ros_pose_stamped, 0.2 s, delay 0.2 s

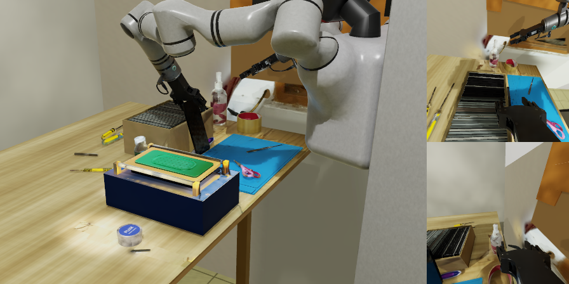R 523 -214 178, 82 15 -56, 18 -98 -1, 64. L 465 88 143, 9 -59 -80, -94 -30 12, 62. Camera -544 946 555, 68 -63 -37, -68 -73 0
right_pose: {position: {x: 0.5227, y: -0.2137, z: 0.1784}, orientation: {x: -0.878, y: -0.076, z: -0.469, w: 0.047}}
right_gripper: {position: 0.0642}
left_pose: {position: {x: 0.4652, y: 0.0879, z: 0.1433}, orientation: {x: 0.778, y: -0.543, z: 0.216, w: 0.231}}
left_gripper: {position: 0.0616}

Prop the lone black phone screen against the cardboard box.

left_pose: {position: {x: 0.4663, y: 0.0926, z: 0.1525}, orientation: {x: 0.777, y: -0.544, z: 0.216, w: 0.230}}
left_gripper: {position: 0.0642}
